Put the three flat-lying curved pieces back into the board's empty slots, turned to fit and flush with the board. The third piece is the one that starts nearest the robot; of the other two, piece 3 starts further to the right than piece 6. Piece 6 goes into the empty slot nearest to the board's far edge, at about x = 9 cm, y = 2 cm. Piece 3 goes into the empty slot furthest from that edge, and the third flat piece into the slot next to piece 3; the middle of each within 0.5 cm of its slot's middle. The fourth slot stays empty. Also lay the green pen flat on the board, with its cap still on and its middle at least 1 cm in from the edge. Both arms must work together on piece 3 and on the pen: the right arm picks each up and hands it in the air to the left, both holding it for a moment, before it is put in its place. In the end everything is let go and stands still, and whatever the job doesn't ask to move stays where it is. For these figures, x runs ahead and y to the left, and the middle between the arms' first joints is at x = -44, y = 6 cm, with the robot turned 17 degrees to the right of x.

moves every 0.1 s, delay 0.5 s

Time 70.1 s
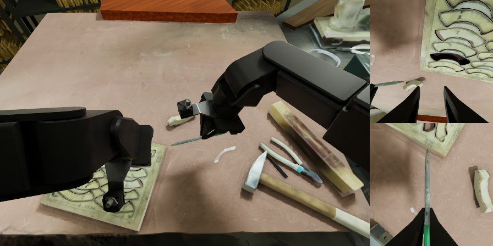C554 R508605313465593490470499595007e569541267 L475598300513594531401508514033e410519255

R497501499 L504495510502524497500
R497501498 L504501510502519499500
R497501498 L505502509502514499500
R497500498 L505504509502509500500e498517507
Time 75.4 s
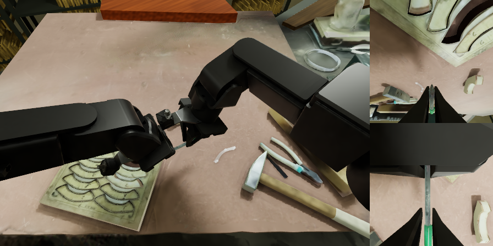C554 R500604310467593483455500589023e561543269 L488606304533593518454499589007e410530260

R501500500
R502498500
R504491502
R506485504
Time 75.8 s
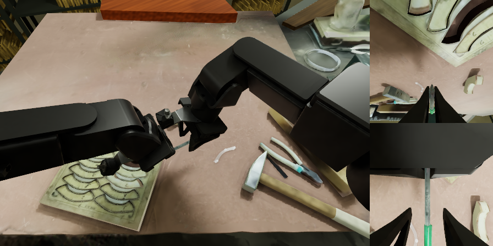C554 R499604309467593483454500589043e561543269 L488606304533593518454499589007e410530260

R512476509 L497500499500499500494
R515468512 L493500499500497500494
R518469515502502499500 L483501495499492500494
R519472515501502499500 L472501493499488499494
R518479513 L459503489499483499494
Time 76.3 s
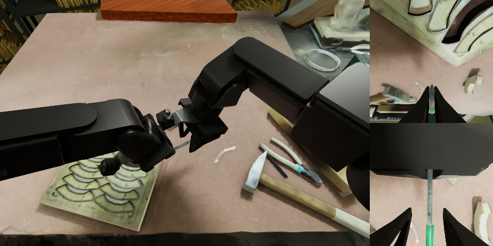C554 R500603309467593481453501588043e561542269 L488606304533593518454499589007e409530260

R520481513501500497500 L454503486499480500494
R511482509501499497500e473470491 L450502481499479500494
R503488505 L448501481499477499494e458506472
R504496503 L444502480499476499494e457509469
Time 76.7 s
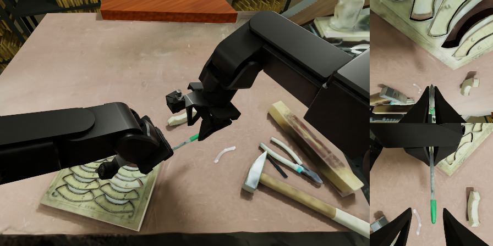C554 R505594311465592481454500589043e559534267 L485607303532593521448499585007e407531259

R505499502 L446503480499476498494
R502498501 L456509479498480498494
R503499501 L462511482498483498494
R503498502 L471515485497487498494
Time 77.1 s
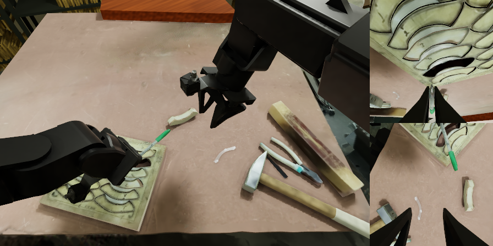C554 R510588315467593482453500588043e552521264 L466609299523593530424498566007e394532252

R503498501 L476518488497489499494
R502498502 L486518492497493499494
R502498502 L494519493497497499494
R501498501 L496515495
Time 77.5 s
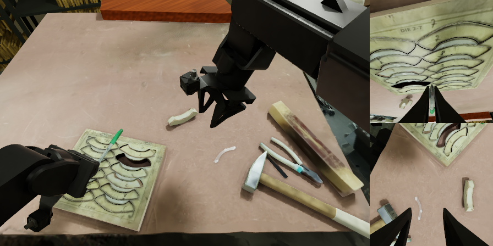C554 R510588315467593481453501588043e551521264 L445610294513592538408498538007e381534241

R501498501 L496513495
L497508497e497510499
L497507497e496510499
L497503501
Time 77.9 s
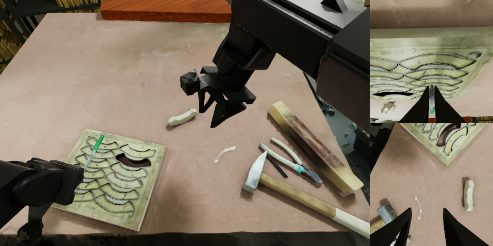C554 R511588315467593482453501589043e551521264 L438614292510592539404499527007e376538237

L497501501
L497501501
L497501501
L497501501
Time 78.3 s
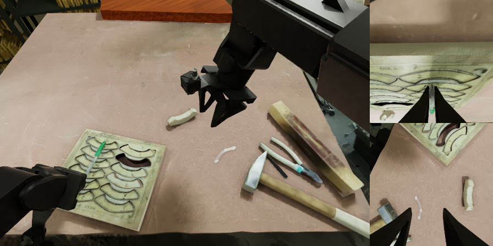C554 R511588315467593482454501589043e551521264 L438619290510593536404500526007e376540238

L498501500
L498501500
L498501500
L498501500
hold
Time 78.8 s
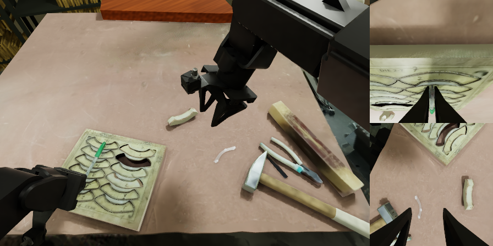C554 R511587315467593482454501589043e551521264 L438619290510593536403500526007e376541238

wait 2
L500500501500500500520
L500500501500500500520
L500500501500500500517
L502500499
L502500499
L502500499
L502500499
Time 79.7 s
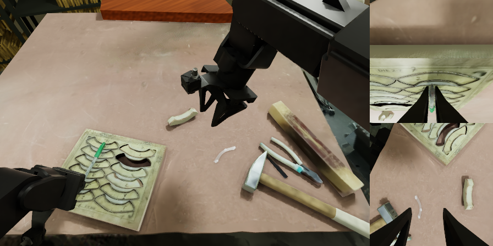C554 R511587315467593482454501589043e551521264 L437619291510593536403500525016e375542238

L502500499
hold
L501497500
L501494500
L501484500
L501475500
L501462502
L501454503
L500457503
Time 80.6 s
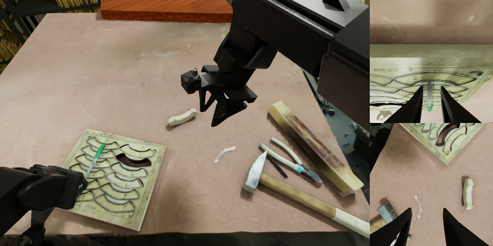C554 R511587315467593482454501589043e551521264 L437619291509593536403500525025e375541237

L501463501
L500474500
L500479500
L500488499
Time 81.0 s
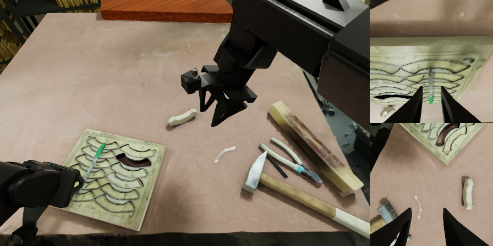C554 R511587315467593482454501589043e551521264 L437611290509593534403499526025e375538236

L500491500
L500493499
L500493499
L500493499
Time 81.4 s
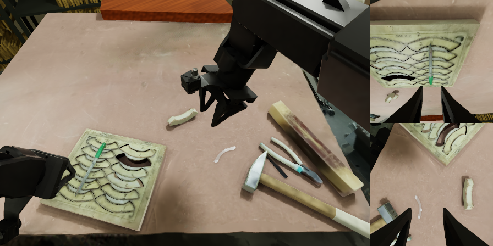C554 R511587315467593482454501589043e551521264 L437601291509593536403499526025e375533233

L500493499
L500494500
L500497500
hold
hold
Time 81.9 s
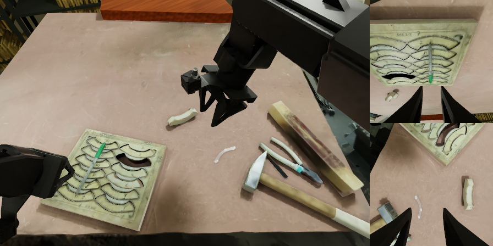C554 R511587315467593482454501589043e551521264 L437600291509593536403499526025e374532232

hold
hold
hold
hold
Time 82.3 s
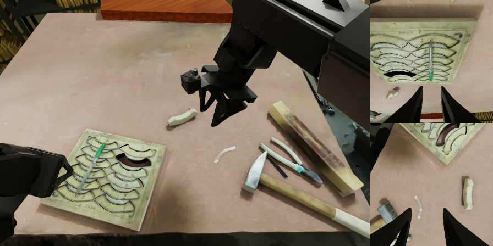C554 R511587315467593482454501589043e551521264 L437598291510593536403500525025e374531232

hold
hold
hold
hold
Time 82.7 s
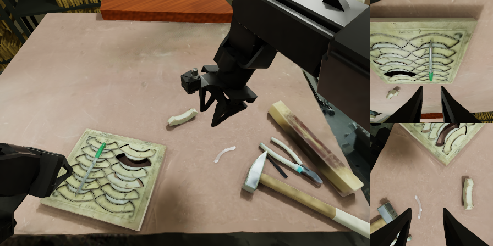C554 R511587315467593482454501589043e551521264 L437598291510593536403500525025e374531232

hold
hold
hold
hold
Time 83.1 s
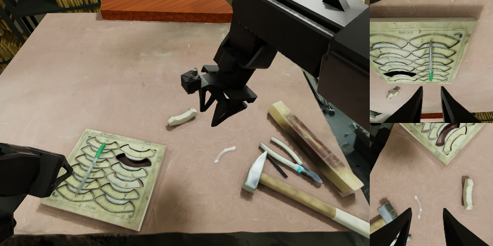C554 R511587315467593482454501589043e551521264 L437598291510593536403500525025e374531232

done
